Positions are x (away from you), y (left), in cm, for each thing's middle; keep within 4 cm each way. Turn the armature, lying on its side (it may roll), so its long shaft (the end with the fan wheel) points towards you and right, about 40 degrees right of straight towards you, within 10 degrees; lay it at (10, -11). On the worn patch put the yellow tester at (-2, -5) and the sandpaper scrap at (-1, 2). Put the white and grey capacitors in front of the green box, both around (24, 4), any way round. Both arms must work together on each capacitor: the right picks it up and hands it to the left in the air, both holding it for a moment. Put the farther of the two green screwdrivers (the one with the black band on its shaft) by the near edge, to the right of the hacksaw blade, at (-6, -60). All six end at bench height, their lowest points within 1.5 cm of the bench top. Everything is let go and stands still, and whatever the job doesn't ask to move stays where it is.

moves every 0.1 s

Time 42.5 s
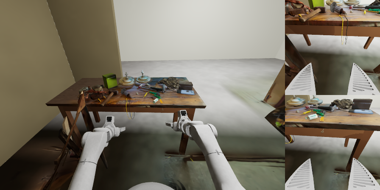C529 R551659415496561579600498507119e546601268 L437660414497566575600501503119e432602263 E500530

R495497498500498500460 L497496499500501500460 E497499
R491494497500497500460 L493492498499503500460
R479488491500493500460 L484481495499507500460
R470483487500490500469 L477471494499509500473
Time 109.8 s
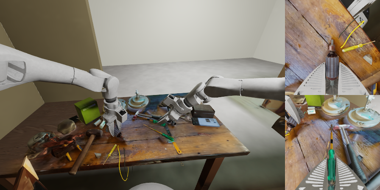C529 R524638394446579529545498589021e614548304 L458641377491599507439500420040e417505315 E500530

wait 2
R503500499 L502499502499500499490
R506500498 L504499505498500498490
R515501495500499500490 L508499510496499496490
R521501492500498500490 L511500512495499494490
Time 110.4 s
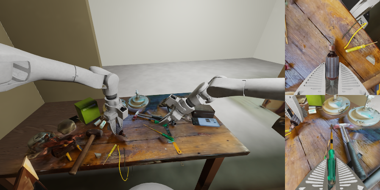C529 R528638392445579528545499590021e616547301 L461639380496600504440501420040e419505316 E500530

R529502490501497499490 L506502508496508497490e515502507
R532501489501496499490 L500504500498517500490e513498505
R534501488501497499490 L501500500500528500490
R534501488501497500490 L500498503501536500490
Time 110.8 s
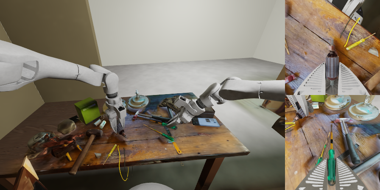C529 R540638387445579526540499592021e621546294 L462639380499600503419500441040e423506319 E500530

R534502487500497500490 L497501500500539501490
R535502488500497499490 L498503497499540501490
R537502489501497499490 L499502497499540500490
R536502489501497499490 L498503497499540501490
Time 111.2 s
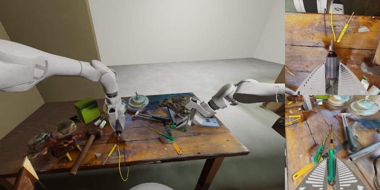C529 R553638382444580522536499593021e626545287 L461638379500600504400500494040e428508321 E500530

R537502489500497499490 L498503496498539501490
R536502488500497499490 L498504494498539501490
R536502488501497499490 L497505493498539501490
R536503487501497499490 L497505493498541501490
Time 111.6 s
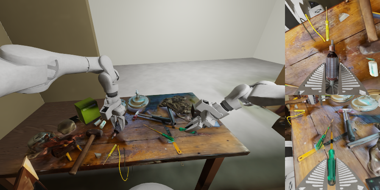C529 R566638377443580520531498595021e629544281 L460639379502600504409500541040e432509322 E500530

R536504487500497499490 L497504493498546501490
R536505486500497499490 L497502494498551502490e506477496
R536505485500496499490 L497498496499556502490e507471494
R536505484500496499490 L500493497499560501490e505469493
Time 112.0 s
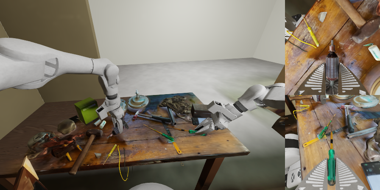C529 R579639373443580517526498596021e630544276 L456641379502600503438499578040e432506321 E500530

R536505485500497499490 L502492494498561501490e502472492
R536506484500497499490 L502493493498556501490e500478493
R536506484499497499490 L505494497500546500490
R536506484499496499490 L505496502501541499490
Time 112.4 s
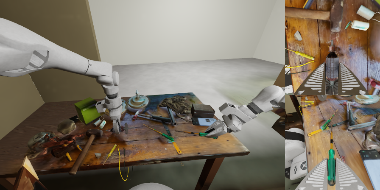C529 R593639368442580515522498597021e631544274 L454640379502600500505500600040e433498319 E500530

R535507484500496498490 L502498500500540499490
R533508484500497498490 L501499500500540499490e506494499
R523515488 L500499500500532500490e510494500
R513522493e497502508 L503496505501524500490
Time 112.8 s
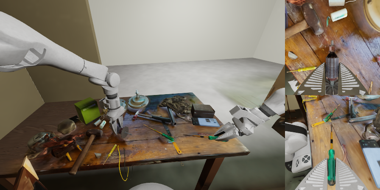C529 R603644362443581512520499598021e631545273 L454640380502600498552500586040e434497319 E500530

R504521496e497502510 L502506504498512496490
R501508508 L499518501495504493490
R499504505501499500522 L497524499495500495490e507523509
R500505499500499500522 L497524497497500498490e513518507
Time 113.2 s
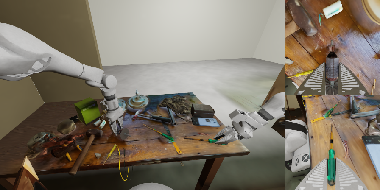C529 R604647363443581512519498598030e630545276 L454645381509599494557500582040e435503321 E500530

R500500499500499500520 L501517500
R501497498 L502513500
R502490498500499501500 L500509499500500500522
R503484499 L499505499500500500522
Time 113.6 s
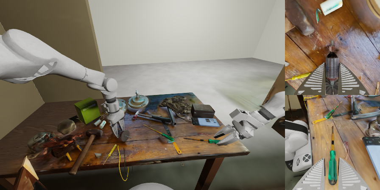C529 R604645362442581511518499598041e630545275 L455649381509599493558500582048e437506322 E500530

R504476500501500502500 L499499500500500500521e508497500
R504471500501500503500 L498496499e509494500
R505469500e503487495 L501484503
R505469500501501502500e503487495 L500478502
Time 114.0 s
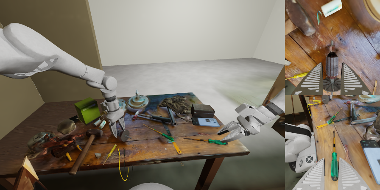C529 R605635361440579511518500598041e631542273 L455645381509599493558500582060e439503322 E500530

R503473508503501502500 L499471500
R501489505 L498467500
L498467501
R501502499 L499472500e505481493
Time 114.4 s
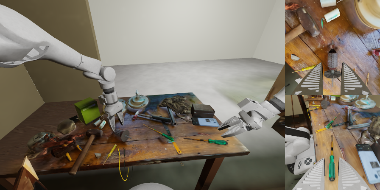C529 R605630363439578513518498598041e632540273 L454633381509599493557501582060e438495319 E500530

R501502499 L500478500e507484494
R501502499 L501486501
L500490500
Re500493502 L499491498
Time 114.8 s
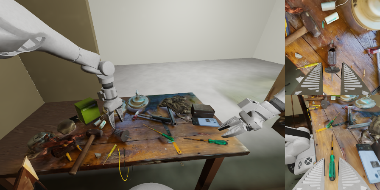C529 R606632361439578512519500598041e632540273 L454627381509599494558500582060e439491317 E500530

Re500492503 L499490499
R500489511503499499500 L499492499
R500496504 L499494499
R501502498 L500495499
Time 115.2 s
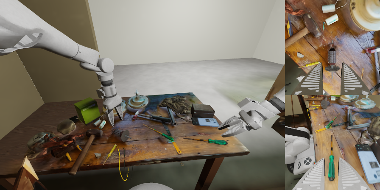C529 R605630363439578513518498598041e632538273 L454624381509599494558500582060e439489317 E500530

R501503497 L500495498
L500495498e505496498
R500498502 L500495499e505496499
R500499502e500492503 L501496501
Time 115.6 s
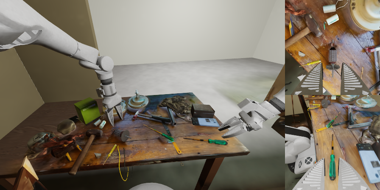C529 R606631361439578512518499598041e632538274 L454622381509599493558500582060e440488316 E500530

Re500492503
R500492508
hold
R501505494
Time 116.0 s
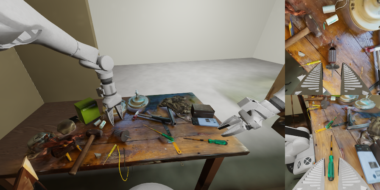C529 R606630363439578513518498598041e631536274 L454622381509599493558500582060e440488316 E500530

R501504496
hold
hold
hold
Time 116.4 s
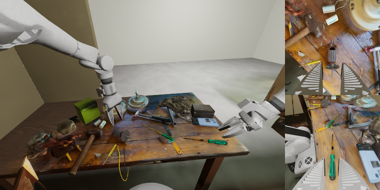C529 R606630362439578512518498598041e631536274 L454622381509599493558500582060e440488316 E500530

hold
hold
hold
hold
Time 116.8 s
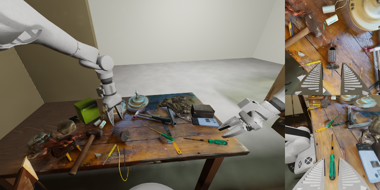C529 R606630362439578513518498598041e631536274 L454622381509599493558500582060e440488316 E500530

hold
hold
hold
hold
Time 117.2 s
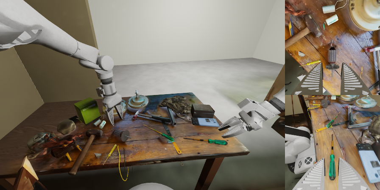C529 R606630362439578513518498598041e631536274 L454622381509599493558500582060e440488316 E500530

hold
hold
hold
hold
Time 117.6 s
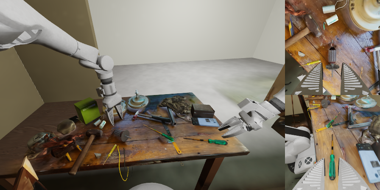C529 R606630362439578513518498598041e631536274 L454622381509599493558500582060e440488316 E500530

done
